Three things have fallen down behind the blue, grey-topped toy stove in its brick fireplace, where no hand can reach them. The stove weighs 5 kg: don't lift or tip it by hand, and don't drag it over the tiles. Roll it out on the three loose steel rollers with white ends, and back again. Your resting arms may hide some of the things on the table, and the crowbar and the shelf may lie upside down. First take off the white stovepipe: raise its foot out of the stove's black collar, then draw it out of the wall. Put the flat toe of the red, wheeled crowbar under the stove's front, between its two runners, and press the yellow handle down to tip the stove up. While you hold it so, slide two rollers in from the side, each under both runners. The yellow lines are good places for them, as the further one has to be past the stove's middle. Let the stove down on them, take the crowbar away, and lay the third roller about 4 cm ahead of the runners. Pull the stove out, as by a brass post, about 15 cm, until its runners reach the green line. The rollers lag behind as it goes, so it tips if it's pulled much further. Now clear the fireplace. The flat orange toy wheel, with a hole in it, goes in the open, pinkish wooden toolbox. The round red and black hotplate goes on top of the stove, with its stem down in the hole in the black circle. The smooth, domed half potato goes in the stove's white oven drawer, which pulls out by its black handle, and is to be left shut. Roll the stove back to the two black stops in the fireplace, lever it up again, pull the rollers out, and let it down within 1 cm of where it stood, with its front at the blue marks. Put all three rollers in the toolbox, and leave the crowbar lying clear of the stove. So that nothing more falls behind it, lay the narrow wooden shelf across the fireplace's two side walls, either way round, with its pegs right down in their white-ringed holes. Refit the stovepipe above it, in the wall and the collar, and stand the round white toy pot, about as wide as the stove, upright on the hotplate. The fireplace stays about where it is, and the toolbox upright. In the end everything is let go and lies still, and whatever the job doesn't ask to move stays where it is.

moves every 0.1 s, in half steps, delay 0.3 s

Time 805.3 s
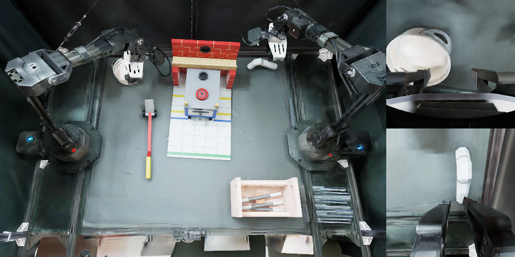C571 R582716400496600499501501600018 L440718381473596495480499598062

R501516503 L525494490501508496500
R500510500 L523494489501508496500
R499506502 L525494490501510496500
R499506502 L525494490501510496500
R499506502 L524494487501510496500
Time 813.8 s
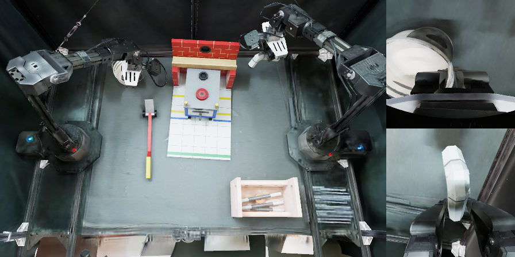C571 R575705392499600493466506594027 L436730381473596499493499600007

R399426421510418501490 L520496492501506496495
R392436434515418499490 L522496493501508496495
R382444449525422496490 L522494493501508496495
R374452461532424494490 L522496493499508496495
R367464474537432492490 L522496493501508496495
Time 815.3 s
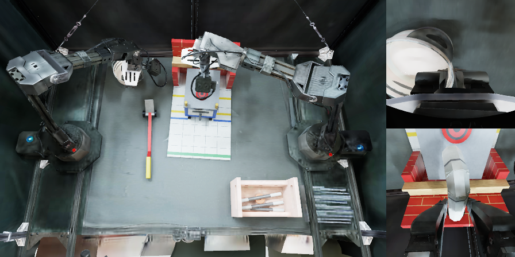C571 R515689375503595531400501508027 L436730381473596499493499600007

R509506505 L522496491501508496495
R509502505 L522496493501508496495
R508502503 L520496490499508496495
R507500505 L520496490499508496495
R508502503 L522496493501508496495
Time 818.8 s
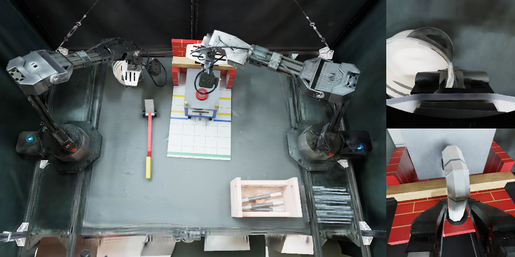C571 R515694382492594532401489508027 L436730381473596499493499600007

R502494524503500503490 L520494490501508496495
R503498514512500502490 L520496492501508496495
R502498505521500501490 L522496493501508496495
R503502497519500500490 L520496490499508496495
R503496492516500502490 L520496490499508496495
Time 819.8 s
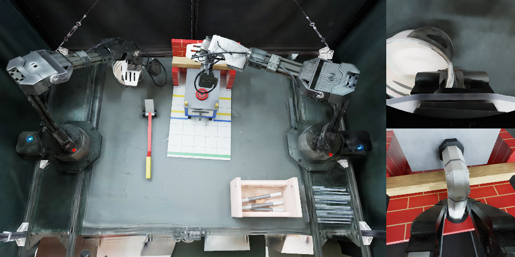C571 R515696387491590542401487507027 L436730381473596499493499600007

R506494496 L522496493501508496495
R506494496 L522496493499508496495
R507492498 L522496493499508496495
R506496496 L522496491501508496495
R505494498 L522494491501508496495
R503494497 L522496491499508496495
R503494497 L520496490499508496495
R503494497 L522496491501508496495
R503494497 L522496493501508496495
R503494497 L522496493501508496495
R503494497 L522496493501508496495
R503496497502500501526 L522496491499508496495
R503496497502498501526 L522494493501508496495
R505494498502500501522 L519496494501506496495
R501490496501500503505 L520496492501506496495
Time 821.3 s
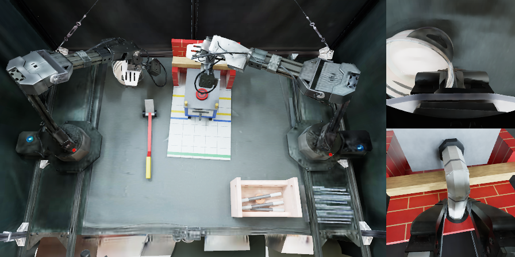C571 R515696387491590543401487507028 L436730381473596499493499600007

R501490496 L520496492499508496495
R501492496 L520496492499506496495
R501492496 L520496492499506496495
R501492496 L519496494501508496495
R501492496 L518496492501506496495
R501492496 L521476495502506494495
R501494496 L524458498503506492495
R501494496 L525436496503508492495
R499496496 L524422498505506493495
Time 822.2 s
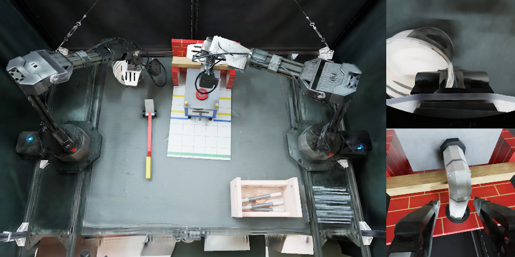C571 R516696387491590543401487506051 L436730381473596499493499600007

R501482492 L533412484501524492496
R498468487 L544402471498544489496
R499450478 L568396448497566484496
R499434472 L586396431496578482496
R508426460495500507500 L598406423498584482496
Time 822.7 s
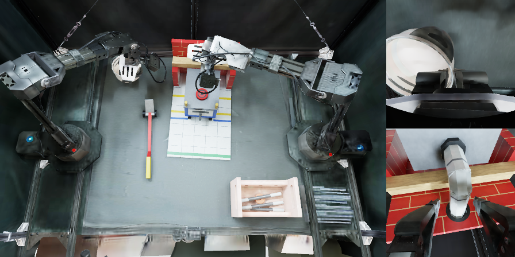C571 R516695386492590543401488507051 L438716379475597499503502600005

R516422450492502510500 L602412422498586482496
R545436433483508513500 L603424426500586483496
R570452419476512515500 L604434429499586485496
R590476409471514517500 L603438437503586486496
R600494406469516516500 L604440442502586488496
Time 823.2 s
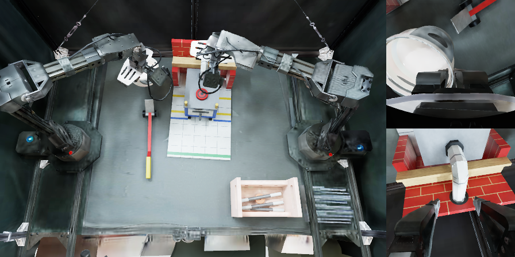C571 R520681378489591539402484510051 L455699365486599506559503581005

R601506407469516514500 L605444451506586489496
R605514410468518512500 L605450457508586490496
R603520416471516511500 L605452463510584491496
R599522419474514508500 L604454471512584491496
R588524425480510503500 L604458478513584494496
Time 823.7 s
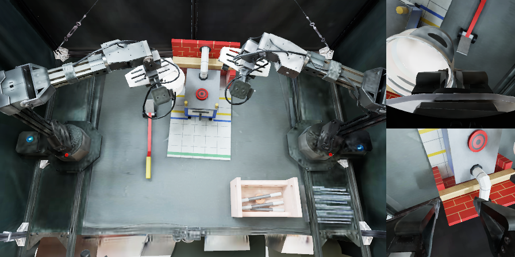C571 R539677359481596523406476524051 L473689356497599512594499535005

R576524430483506500500 L603460484515584495496
R562522446490504499500 L598468493517584495496
R551522452495502496500 L596476500517584495496
R536520464496500494500 L570500506513562494496
R527516473498498495500 L543524511510540495496
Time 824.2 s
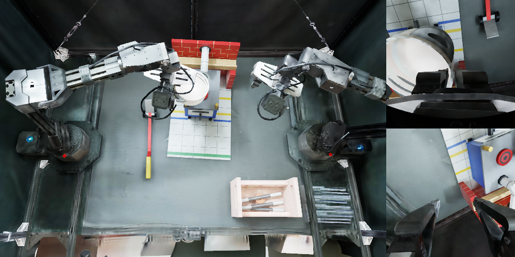C571 R561679342476596511410474536051 L494682354509598519594497467005

R514516486496498494500 L522532510506520496496
R505514493 L511534510503510499496
R497514497496500494500 L510522501501506498496
R497514497 L508514496
R496514499 L508504490
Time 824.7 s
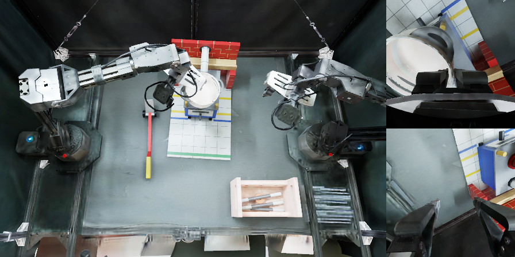C571 R567680337476596510410474536051 L502687358516596521581499441005

R496514499 L507500487500506500496
R496512499 L507498487
R496512499 L507496487501506498496
R496514499498500495500 L508492490
R494512498 L506492489
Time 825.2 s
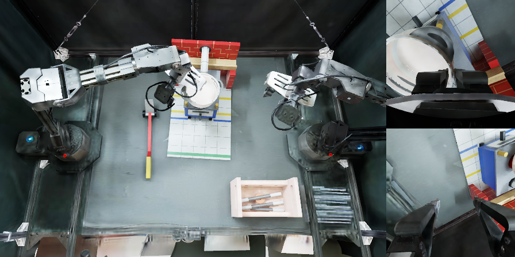C571 R567680337476597510410474536051 L502690359515596521581500441005

R496512499 L507492487
R496514499498500495500 L507494487
R494512498 L507492487
R496514499498500495500 L507492487
R494514498496500494500 L508492488
R494514498496500494500 L507492487
R494514498496498494500 L506492489
R496512499 L507490487
R496512501 L507492492496506494496
R494512498 L509496499493508491496
R494512500 L508500507491508488496
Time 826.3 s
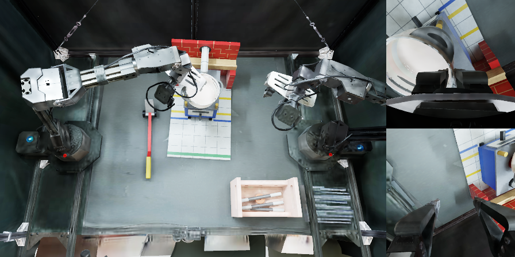C571 R567680336476596510410474536051 L502690359516596521580500441005

R494512498 L507500517490504486496
R496512501 L503502520490504486496
R494512500 L504506518490504488496
R496512501 L504510512491504490496
R496512501 L504516508494502494496
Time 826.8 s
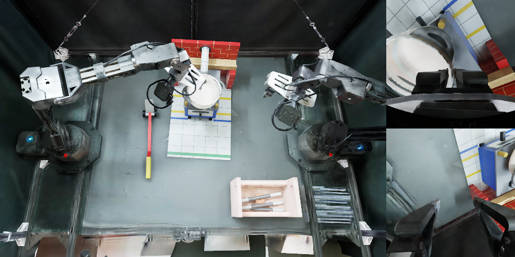C571 R567680336476597510410474536051 L504692360522596515577492436005

R496512501 L502520501
R496512501 L503522499
R496512501 L500518500
R496514501 L501510498
R494512500 L501508498
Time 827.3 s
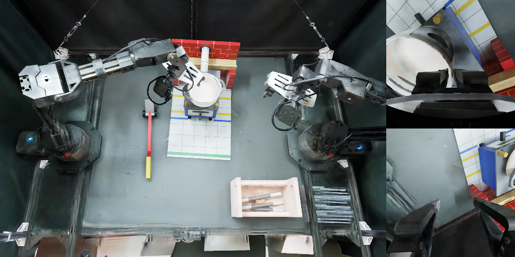C571 R567680336476597510410474536051 L505696362527596510575486435005

R496512501 L500506500
R496512501 L501504498
R496512501 L500504500
R494510500 L501504498
R496512501
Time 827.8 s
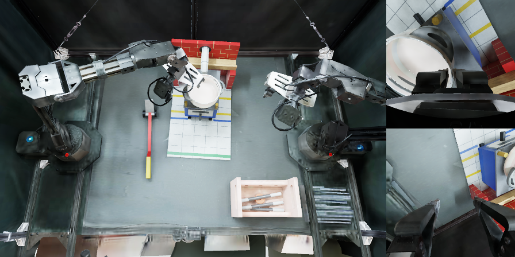C571 R567680336476597510410474536051 L505697362528596510575485435005

R496512501 L501504498
R496512501 L501504498
R496512501 L498504499
R494512500 L500502500
R496508501
R498504499 L500504500
hold
R498504499 L500504500
R498504499
R498504499
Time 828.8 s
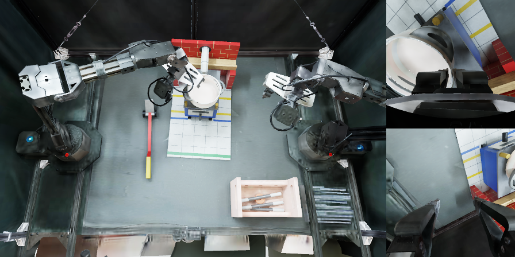C571 R567681336478597509410476536051 L505697362527596510575485435005

R497504501
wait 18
L496500505
L494498511
L491498514
L491498514
L493504508
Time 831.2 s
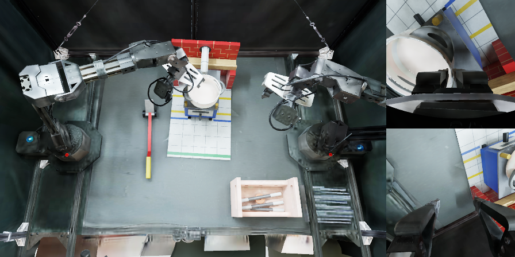C571 R567682336478597509410476536051 L505697363527596510575485435005

L496508505
L497506501
hold
hold
hold
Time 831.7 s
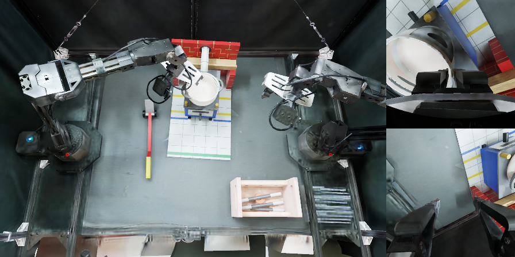C571 R567682336478597509410476536051 L504698365528596510575485435005

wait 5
L502498501501500498532
L500498500501500498532
L500498500500500500523
L500496500500500500506
hold
hold
